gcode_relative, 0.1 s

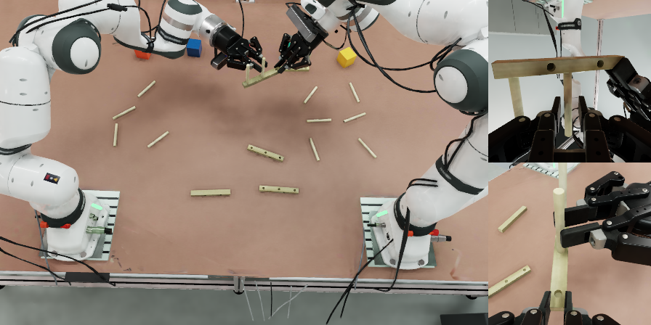R 426 -116 243, -34 61 -71, 87 49 0, 17. L 401 -54 283, -66 -75 0, 75 -66 0, 24. Camera -315 0 1169, 40 -1 -91, 2 -100 2

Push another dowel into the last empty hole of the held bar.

T1 G91 G1 X0.0 Y0.0 Z0.0 A0.0 B0.0 C0.0 S0.3
T2 G91 G1 X9.4 Y11.4 Z-0.5 A0.0 B0.0 C0.0 S24.1
